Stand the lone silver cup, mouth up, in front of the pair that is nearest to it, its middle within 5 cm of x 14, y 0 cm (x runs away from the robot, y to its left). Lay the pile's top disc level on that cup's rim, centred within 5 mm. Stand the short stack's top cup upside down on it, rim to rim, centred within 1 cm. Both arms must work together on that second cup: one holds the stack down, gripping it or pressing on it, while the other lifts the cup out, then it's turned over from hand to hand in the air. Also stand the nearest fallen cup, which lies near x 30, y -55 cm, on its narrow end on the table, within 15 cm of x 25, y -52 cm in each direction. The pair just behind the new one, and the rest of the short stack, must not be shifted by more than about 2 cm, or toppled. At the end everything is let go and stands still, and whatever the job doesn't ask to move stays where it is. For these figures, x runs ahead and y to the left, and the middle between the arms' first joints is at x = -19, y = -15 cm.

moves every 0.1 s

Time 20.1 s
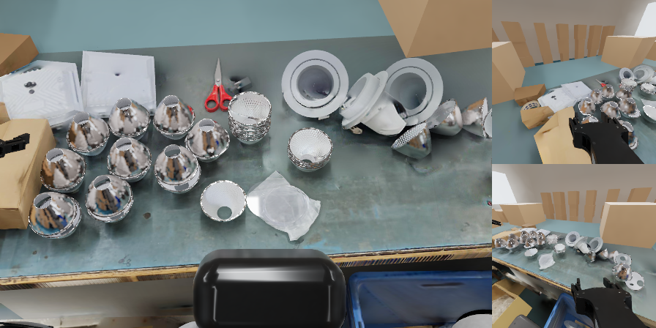C557 R600666335466560572590500543064e605650244 L393665380529559575593502463065e386653284

R498503510498499498500 L512502496497498498500
R497507519497498496500 L525504492493496496500
R496507526496497495500 L533507488491496496490
R496508528495497495500 L533507488491496497490
R495507530496497494500 L534506489491496497494
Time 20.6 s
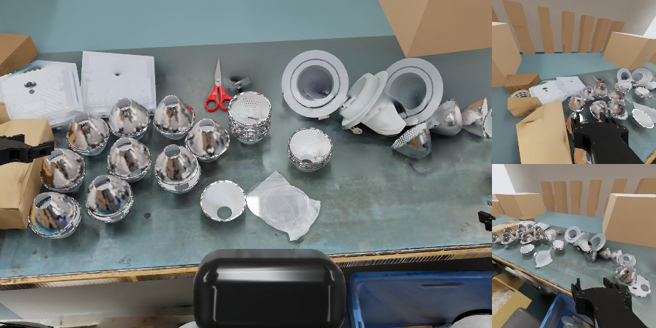C557 R598670345468568566589498546064e610647252 L407668375528567569595490471056e386653285

R497503519498498496500 L521503494495498498500
R497503519498498495500 L521503494495498498494
R496508525496498495500 L528505490492495496494
R495507530496497494500 L535505489492496496500
R498503520497498496500 L521502493495498498500
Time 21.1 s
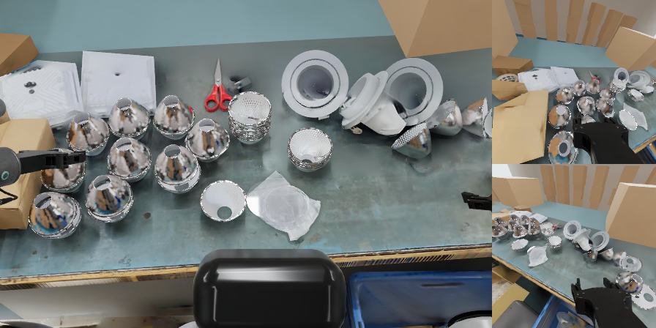C557 R596674356471574560587494549064e616643264 L420670370528573562596480480050e387652290

R497503520497498496500 L521502493495498498493
R496507525496498495500 L529504490492495497493
R495506531496497494500 L535505489491496497500
R497502521498498496500 L522502494495499498500
R497502521498498496500 L522502493495498498494
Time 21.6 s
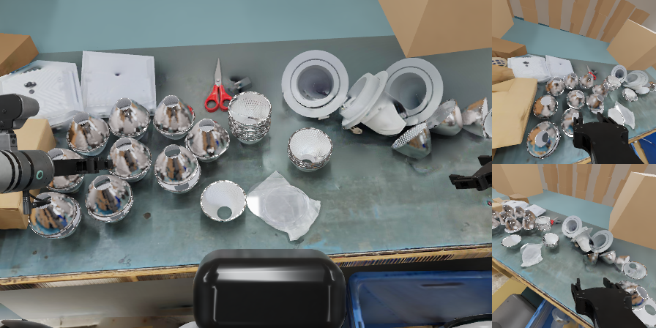C557 R594678367475580554585491552064e617638278 L433672366529579555596472490043e388649298

R497508525496498495500 L529504490492495496494
R495506531496497494500 L536504489492497496500
R496502521498498496500 L523502493495499498500e501488511
R496503521498497496500 L523504493495498498494e501488510
R496509525495497495500 L527506492492495496494
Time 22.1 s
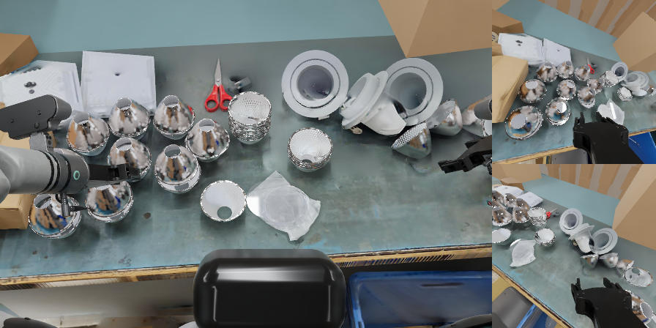C557 R593682379480586547582489556064e615634293 L446675361530584546594465503035e391645306

R493508530495497495500 L535507491491496495500
R494503520498498497500 L523504494495498497500
R494507519497498496500 L522508496495498497500
R496515524495497494500 L527515496491495495500e511499513
R491514528495496495500 L532516495490496495500e513500514
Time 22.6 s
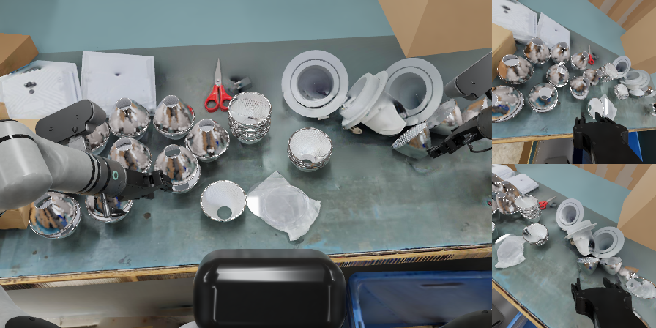C557 R592688390486591538578486561064e608632309 L460680357533587536590459515033e397644314

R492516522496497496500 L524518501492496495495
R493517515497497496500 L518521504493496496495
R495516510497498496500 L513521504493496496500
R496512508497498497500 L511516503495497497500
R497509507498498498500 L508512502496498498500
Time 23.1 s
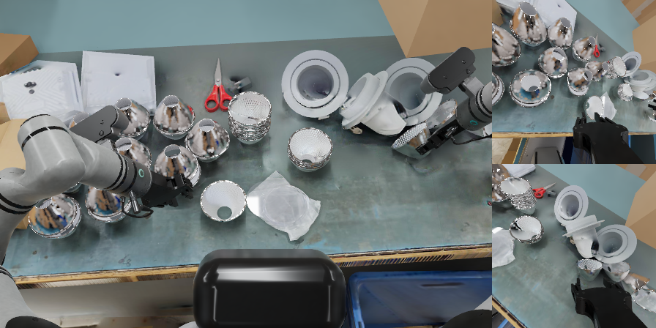C557 R591696397491594532575485564064e600631319 L468689359536589528586457526028e402649316

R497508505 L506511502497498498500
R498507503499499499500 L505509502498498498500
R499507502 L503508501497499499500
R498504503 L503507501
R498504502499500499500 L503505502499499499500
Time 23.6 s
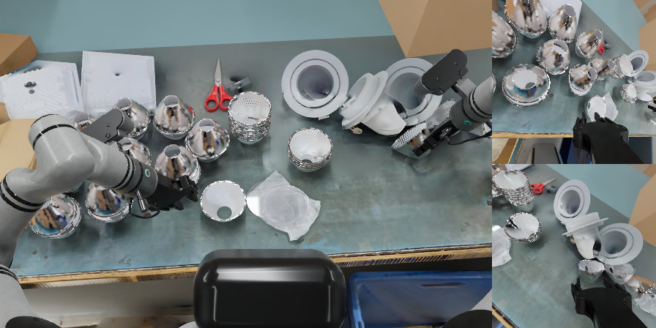C557 R590699398492595530574485565064e597632322 L469693360538589525585456529028e404651316

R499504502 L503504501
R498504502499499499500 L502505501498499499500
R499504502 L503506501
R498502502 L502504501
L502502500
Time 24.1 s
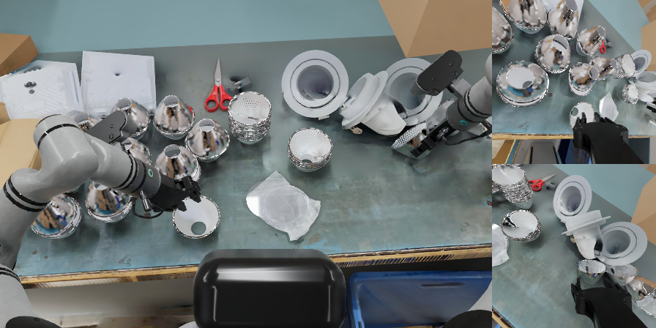C557 R590700398493595529574485566064e596632323 L470695360538589524584456531028e404652316

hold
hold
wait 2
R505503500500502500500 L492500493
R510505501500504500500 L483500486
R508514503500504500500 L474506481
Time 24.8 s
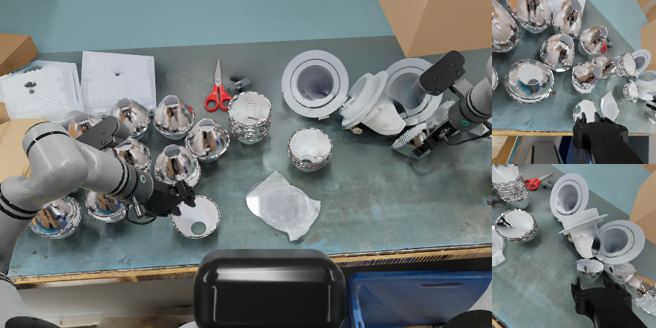C557 R592702399494595530576485563064e595632323 L467695357539589524584455530028e402654312

R502522505 L472512479
R499518503 L480510484
R499514503 L496515497
R499514505 L507522505
R498514503 L509522505
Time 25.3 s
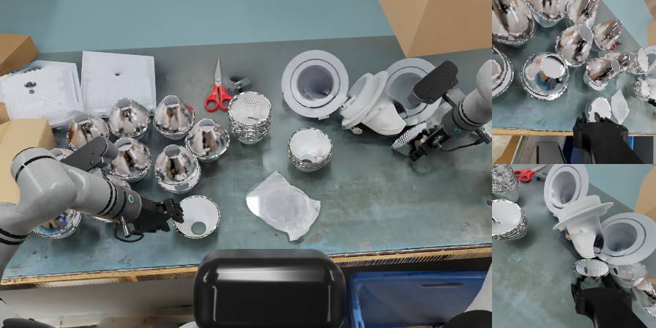C557 R592710401494595530577485563064e593636325 L462704353538589524584456531028e398658304

R498511503 L507516504
R499506502500500500481 L504507502500499499472
R499502501500500500481 L501502500499499499472
R499500500500500500487 L500500500500500500483
R500500500500500500492
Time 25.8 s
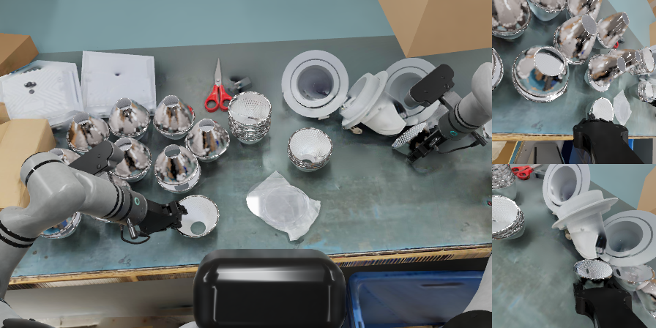C557 R592712402494595530576485563054e592636325 L464707354539589524584455532002e400660304

R500500500500500500492
R500500500500500500492
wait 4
R500489499501500501490 L500498500
R500477498502501502490 L500497500
R504482496508503506490 L500495500
R506494492513504510490 L499493501
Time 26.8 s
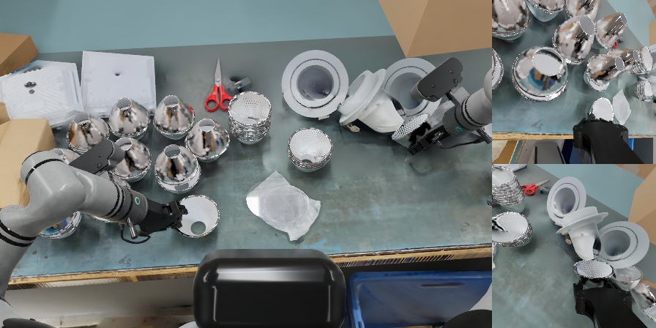C557 R590706402488592538578485561054e598638319 L464705354539589524584455531003e400660304

R510504487514506511490 L499492501
R509506487514506511490 L499491500
R506506488514505512490 L496492499
R505507487514505512490 L492493499
R505506488514505512490 L490497499
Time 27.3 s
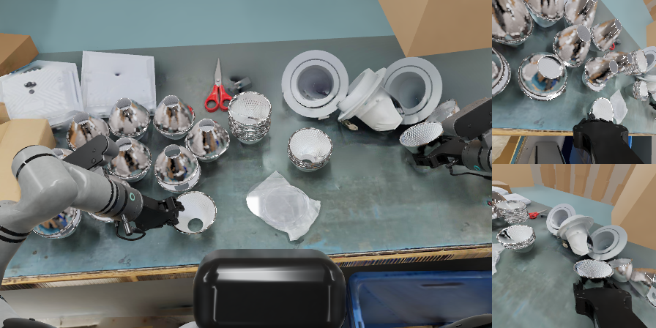C557 R592707397476574563585486550054e607654294 L462702354539589524584455531003e398658305

R504507487514505512490 L489500498
R504506488514506513490 L490501497
R503506488514506513490 L490501497
R503505489514506513490 L492502498
R502505490512505512490 L493501499
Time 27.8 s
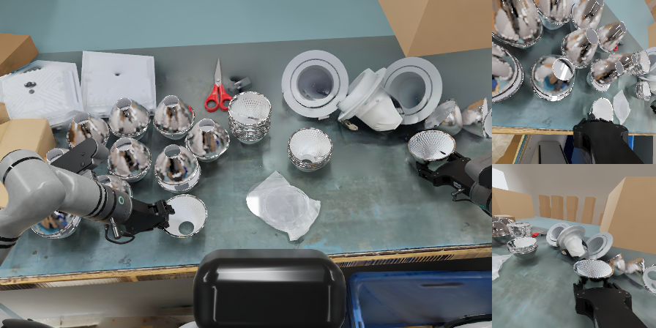C557 R594708392469549581591491541054e601668277 L458703352538589524584456531003e396658302

R502504493508504509490 L495500499
R501502495506503508490 L496500500
R501502495507503507490 L497500500
R501503494507503507490 L496500500
R500503494505502507490 L496500500
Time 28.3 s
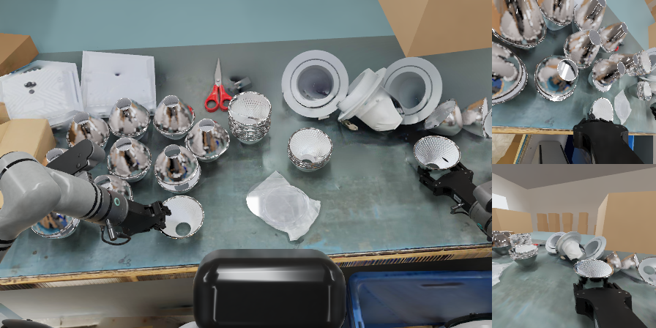C557 R594709390467534588593496536054e593675273 L457703352538589524584455531003e395658300

R501502495505502506490 L496500500
R502501495507503506490 L496500500
R501502496504502505490 L497501500
R500502498
hold
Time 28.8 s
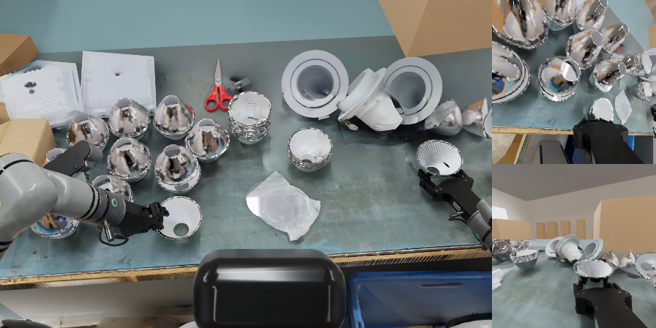C557 R595710388468526591594500533054e589677273 L456703352539589524584455531003e395658299

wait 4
R500503500 L499503500
R500507500 L500506500
R499509500 L500508500
R499509500 L501508500
R499505500500500500514 L501505500499500500517
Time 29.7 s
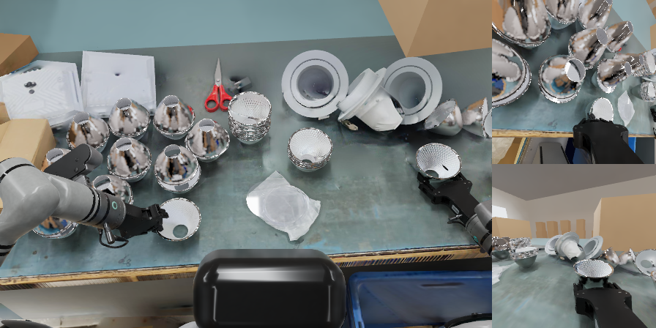C557 R595713388468526591594500533054e589678274 L455706352538589524584456531004e395659298

R499502500500500500512 L502502499499500500517
R499500500500500500509 L502500500500500500514
hold
hold
hold
hold
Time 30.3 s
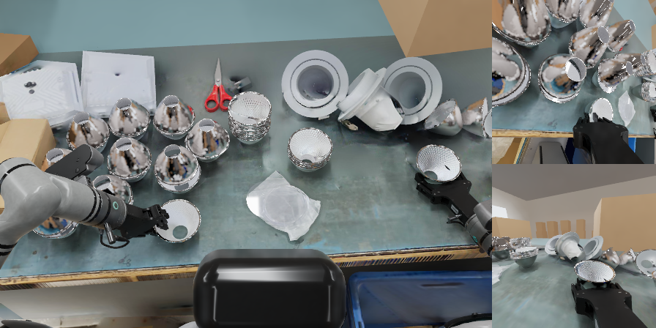C557 R595713389468526591594500533063e589678274 L455706352538589524584456532019e395659298

R504498490 L499496498
R507495479 L496491497
R510493470 L494488497
R511491466499500501500 L494487497
R511492468498500502500 L494488497
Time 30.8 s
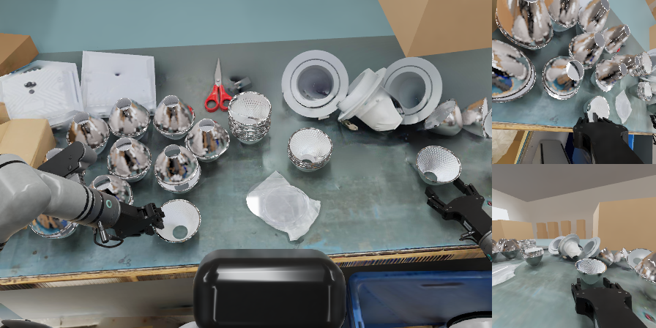C557 R598710377467526591594502534063e589677265 L454702351538589524584455532019e393657298

R495494474493501506496 L492483496
R479495480489501511500 L489477494
R471499485487500511492 L491473494
R471501490487501511494 L493472494
R470500492487500511492 L506475498
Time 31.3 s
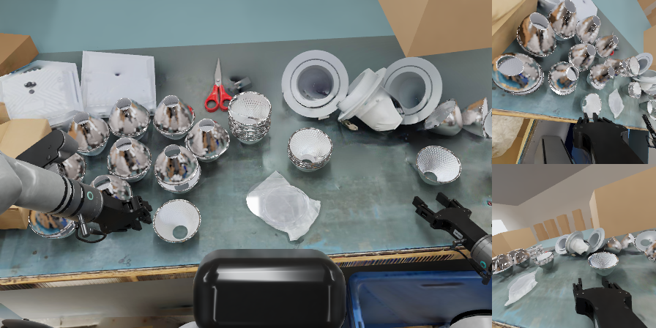C557 R585708369462537585591529529055e589674255 L451690348538589524583455532019e391650301

R470500492487500512495 L517479501
R471500493487500511492 L526484503
R470500493487500511494 L527488504
R470499492488500511492 L529490505
R470500492488500511494 L530491505
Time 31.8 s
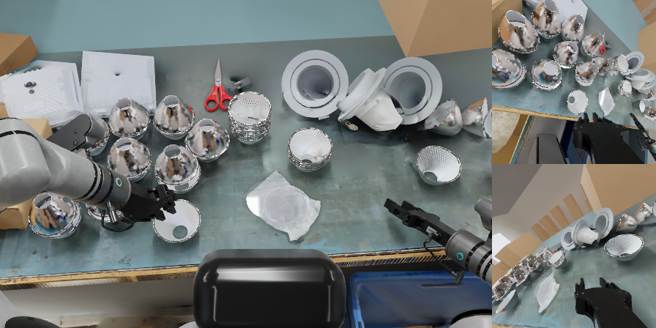C557 R569707365453546575581556517044e592672254 L464683349538589524584456532019e396643313

R470500492487500511492 L530491505
R469499493487500512494 L530491505
R468499494487500512492 L530491505
R467499493487499512494 L531491505
R467498493488499511492 L531491505
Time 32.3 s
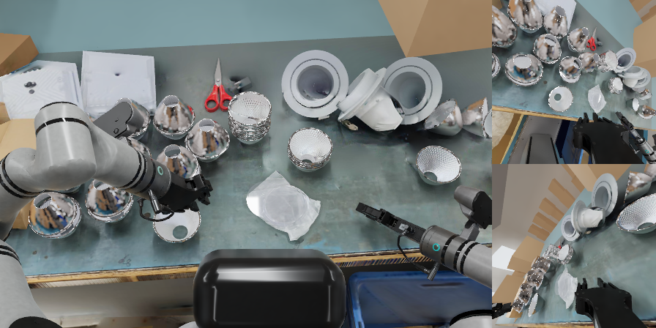C557 R553707362442550564565576499033e594671257 L478679351538589524584456532019e407639324

R468498493488500512494 L531491505
R468498494488499512492 L529491504500501499496
R471499494489499511494 L525492503
R480499496493500507500 L517495502
R484499497494500506495 L513496502
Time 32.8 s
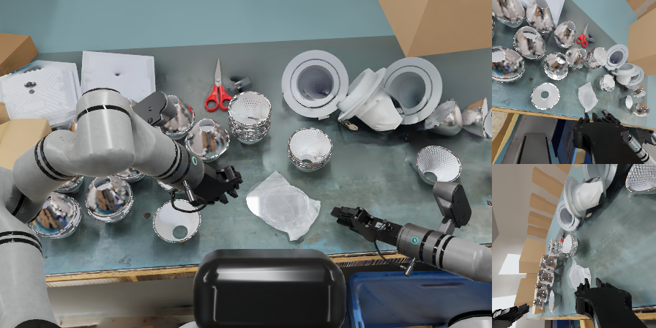C557 R540706359433550556550585484023e595672261 L490676353539589523584456532015e417635331

R484499497494500506500 L510497502
R485499497495499506500 L509497502
R488499497496499504500 L508498501
R491500498497500503500 L507498501
R492500498498500503500 L505498501
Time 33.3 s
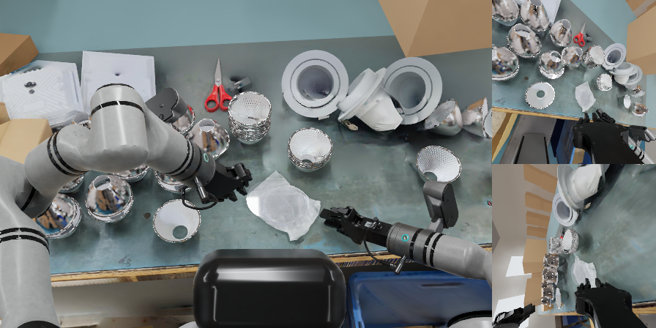C557 R534706358429548552543587478020e594673263 L493675353539589523584456531015e421634332

R493500499497500503500 L504498501
R494500499497500502500 L504499501
R494499498498499502500 L505499501
R494500498498499502500 L505499501
R494500499 L504499501
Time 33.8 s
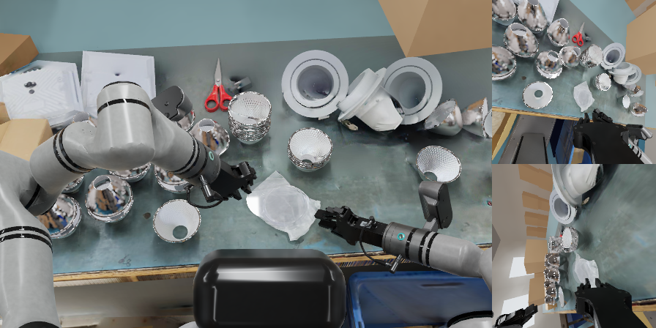C557 R531706358427547550540588474020e594673264 L495674354539589523584455531015e422633333

R496500499 L502499501
R498500499
hold
hold
R494507499500501501500 L502509505498497502507
R488515498 L504519509496494504507
